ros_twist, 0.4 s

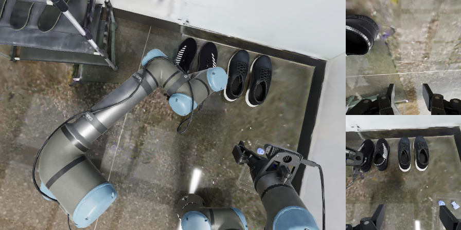R 368 -370 435, 48 0 -88, -2 -100 -2, 87. L 523 -35 205, -7 51 -86, -100 -3 7, 50. Camera 336 -112 1079, 9 3 -100, 27 -96 0

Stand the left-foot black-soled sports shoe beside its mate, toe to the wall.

right_twist: {linear: {x: 0.000, y: 0.000, z: 0.000}, angular: {x: 0.00, y: 0.00, z: 0.00}}
right_gripper: {position: 0.088}
left_twist: {linear: {x: -0.044, y: 0.022, z: 0.036}, angular: {x: 0.00, y: 0.00, z: 0.00}}
left_gripper: {position: 0.050}
